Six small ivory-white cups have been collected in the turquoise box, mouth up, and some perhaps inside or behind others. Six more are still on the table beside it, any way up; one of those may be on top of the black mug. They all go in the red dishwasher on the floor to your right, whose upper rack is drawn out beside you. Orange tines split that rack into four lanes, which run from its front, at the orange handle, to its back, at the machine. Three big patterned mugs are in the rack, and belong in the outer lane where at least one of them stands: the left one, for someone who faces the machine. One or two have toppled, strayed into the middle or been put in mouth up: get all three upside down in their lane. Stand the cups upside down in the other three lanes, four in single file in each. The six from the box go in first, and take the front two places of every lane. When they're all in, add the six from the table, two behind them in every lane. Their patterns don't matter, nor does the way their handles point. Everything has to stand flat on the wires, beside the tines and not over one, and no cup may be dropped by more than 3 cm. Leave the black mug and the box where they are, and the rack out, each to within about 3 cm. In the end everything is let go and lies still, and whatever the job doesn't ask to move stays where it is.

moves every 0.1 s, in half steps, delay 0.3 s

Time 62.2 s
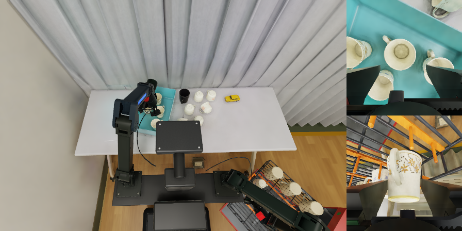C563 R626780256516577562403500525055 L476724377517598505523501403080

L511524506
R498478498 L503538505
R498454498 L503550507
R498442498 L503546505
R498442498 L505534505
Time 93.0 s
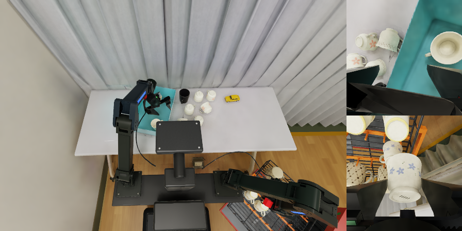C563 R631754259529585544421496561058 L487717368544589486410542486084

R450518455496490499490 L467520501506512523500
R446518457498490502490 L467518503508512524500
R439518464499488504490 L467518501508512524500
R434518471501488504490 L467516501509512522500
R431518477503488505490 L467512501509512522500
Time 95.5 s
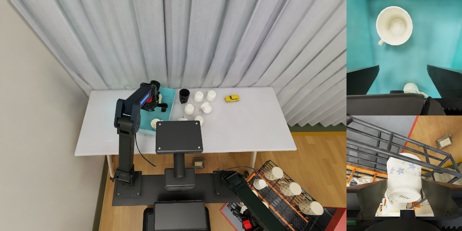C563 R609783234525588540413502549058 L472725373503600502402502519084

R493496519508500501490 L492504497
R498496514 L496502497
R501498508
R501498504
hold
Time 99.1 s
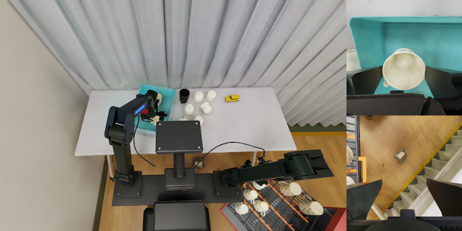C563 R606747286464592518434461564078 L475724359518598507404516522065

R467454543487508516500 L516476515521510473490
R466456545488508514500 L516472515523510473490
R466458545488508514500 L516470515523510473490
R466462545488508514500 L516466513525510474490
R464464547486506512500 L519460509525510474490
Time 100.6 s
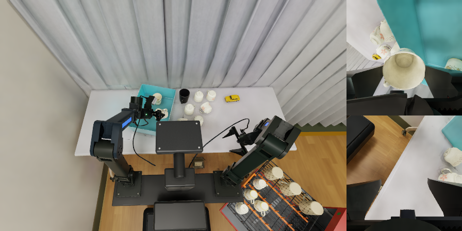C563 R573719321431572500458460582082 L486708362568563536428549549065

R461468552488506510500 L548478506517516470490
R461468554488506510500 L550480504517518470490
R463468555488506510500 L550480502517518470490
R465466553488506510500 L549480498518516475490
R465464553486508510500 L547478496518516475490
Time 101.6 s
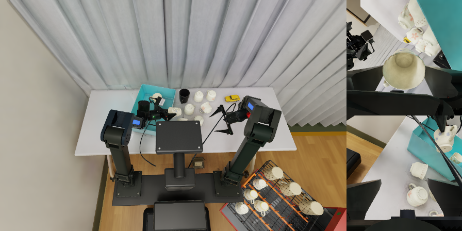C563 R553703346417555494473469591082 L506706363591528530459559570065

R461474540489504508500 L538474488515512482490
R466478535491504507500 L534476489513510484490
R475484528491504505500 L528478490512508488490
R482488521494502501500 L521480493512506490490
R483496516496502499500 L515484492509506491490
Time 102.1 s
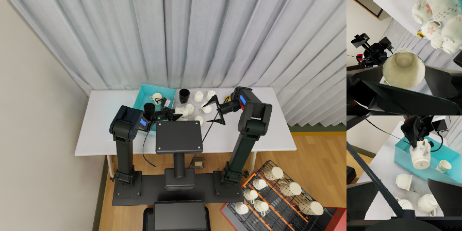C563 R544696355412548493479474594082 L514704361595515526470558576065

R484500512 L513486492509506491490
R486502512500500500500 L513486492509506493490
R488502512 L511486492509506493490
R488502512 L511488492509506495490
R488502512502500498500 L509490491507506495490
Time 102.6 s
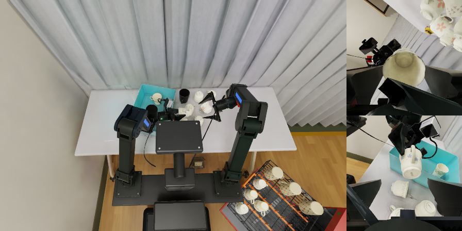C563 R539694358411545493481477595082 L518702360597509523476557579065

R490502513 L511488492507506495490
R494502511 L507490493507504495490
R499504508 L505490495507502497490
R503504509 L503492496507502497490
R503504507 L501494496
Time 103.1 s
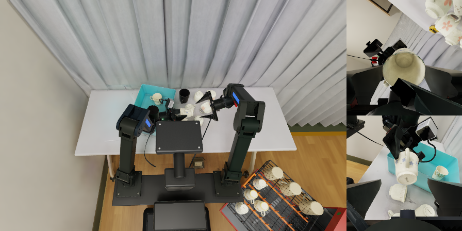C563 R535694359410543492481478596082 L520701358598506521479556581065

R503504507 L500494498
R503502507 L500494498
R503502505 L500496498
R504504503
R502504500
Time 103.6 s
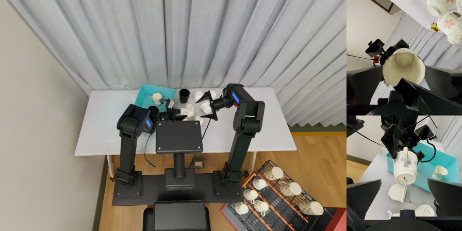C563 R535694360410544493481477596082 L520701358598505521480554582065

hold
hold
hold
hold
R476512498
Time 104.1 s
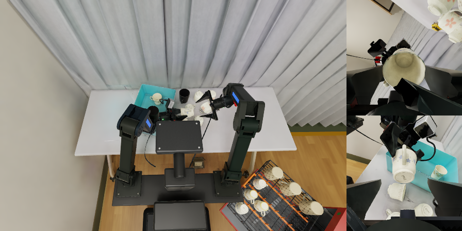C563 R536695360411545493481477595082 L520700358598504520481554582065

R452526496
R436530496
R435526502
R451516504
R465510504
R483502503
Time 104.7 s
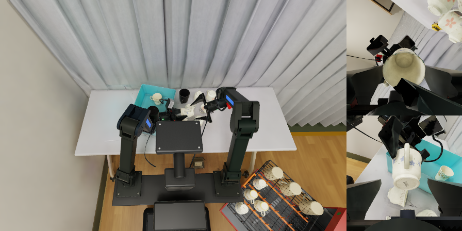C563 R526701359412546492479478595082 L520700358598504520481554582065

R493496503
R498494500499502504460
R498494500499502504460
R498494500501500504460
R498494500501500504460
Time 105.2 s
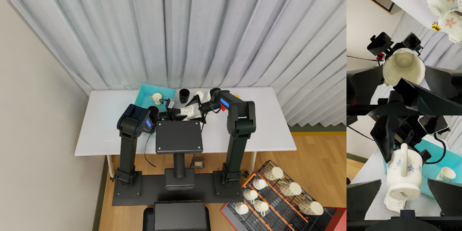C563 R521703359412546493481478596068 L520700358598504520481554582065

R498494500501500504460
R498494500501500504460
R498494500 L500500500498500500521
R498494500 L500500500498500500521
R498494500 L473500494498500502517
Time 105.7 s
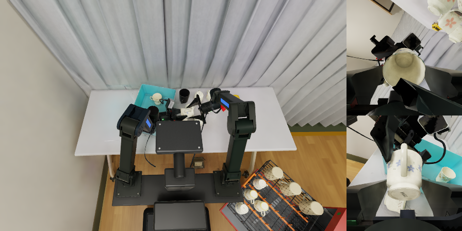C563 R521703359411546493481478596057 L520700358598504520481553582065

L443502489
R529502499501502496490 L437502492498500502500
R557504497499504492490 L448504496498498500500
R572514483498504486490 L465506506496498499500
R570524471499502482490 L472508520494494501500
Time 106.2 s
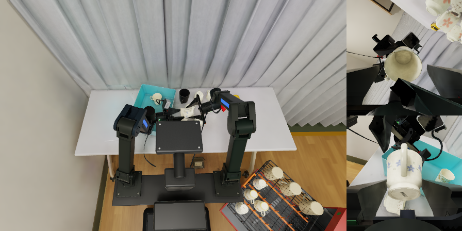C563 R522702359411544493482477596057 L512700358598504522479554582084

R565530462497502479490 L475514526492492501500
R561532459497502479490 L479518529490492500500
R562532457497502479490 L482520534488490500500
R560534453497502479490 L486520536486488502500
R559534449497502479490 L486522538486488502500
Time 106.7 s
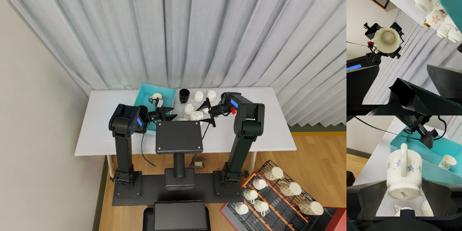C563 R538706353415553497484479596057 L504701362596505527475556579084

R557534450497502479490 L486522538488488502500
R559534451498502477490 L488522539486486502500
R561534451498502477490 L490522539486484502500
R559534451498502477490 L490524539486484502500
R560534453498502477490 L490526539483484503500
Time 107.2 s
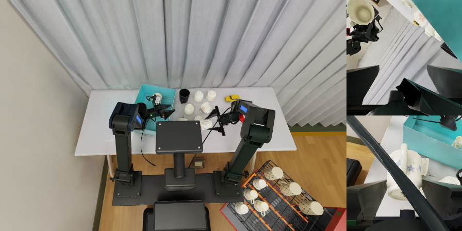C563 R553713341424565500486483597057 L501705372593508536467561572084

R564532454498502477490 L490524539483482503500
R564532454498502477490 L492526537483480503500
R565530452498502477490 L493528533483480505500
R567530452498502477490 L497526532483480507500
R566528454498502477490 L497526528482480509500
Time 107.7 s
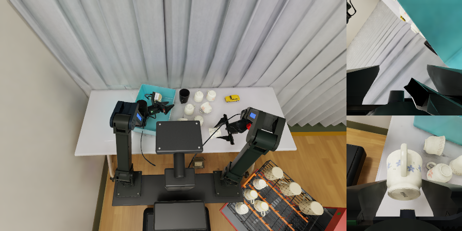C563 R567719331434575504488485598057 L499709382587514548456567560084

R566528454496502475490 L498524524482482509500
R566528454496502475490 L498520524482482509500
R568528454496504477490 L498520522484482510500
R569528452496504477490 L499520518484482512500
R567528450496502477490 L497520516482482513500
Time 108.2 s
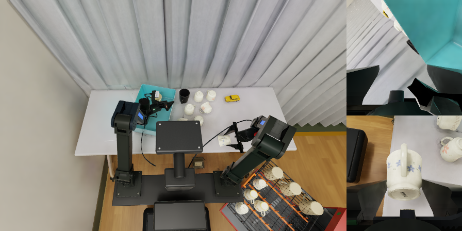C563 R580724323445583507491486599057 L498714388579525557445570546084

R560526453494500477490 L497516516484484512500
R561526451494502477490 L495516515484486512500
R561528449494502477490 L496518513482486513500
R564530445494502477490 L496516513482484513500
R562530445492502476490 L496514512480486513496
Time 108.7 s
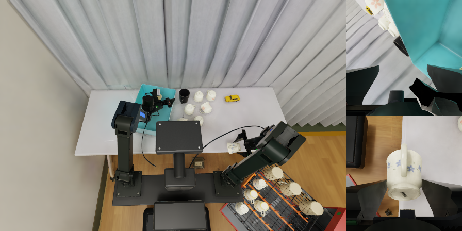C563 R596730312459591509495487599057 L497717393567539563433568529084

R560532443492502476490 L494514511480486513500
R558532443492502476490 L492512511480486513500
R558532441490502476490 L492510509480486513500
R560532441490502476490 L491508507480486513500
R560534443490504476490 L491506507480486513500
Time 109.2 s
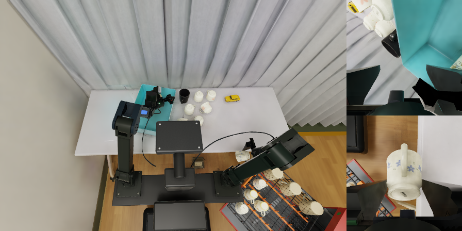C563 R609737301475596510498489599057 L497719396556554563424564513081

R560534443490504474490 L489506502480486513500
R562532443490504474490 L488504500480486513500
R562530443490504474490 L488504498480486513500
R564530444490504474490 L487504496479486515500
R564530444490506474490 L485504492479486515500
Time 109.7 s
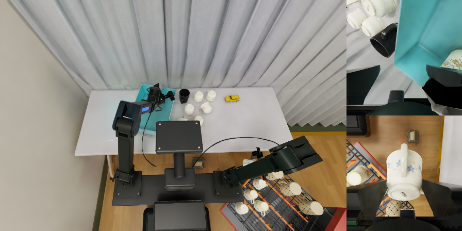C563 R620743291490599509502491600057 L495720398545566560418558498081

R564528444490506474490 L483504491479486515500
R566526444488506472490 L482504489481486515500
R566526444488506472490 L480506485481486515500
R566526444488506472490 L479508482481486517500
R566524442488508472490 L477510480481486517500
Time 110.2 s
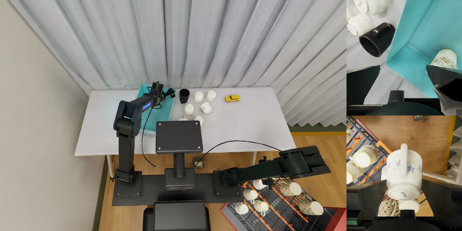C563 R635751279510599506506493600057 L492719398531579553414547481081

R568522440488508472490 L475514478481484517500
R568520440489508470490 L474518475481484517500
R569520438487508469490 L472518473483486519500
R565522438487510469490 L472516473485486520500
R563520435487510469490 L472518471485484520500
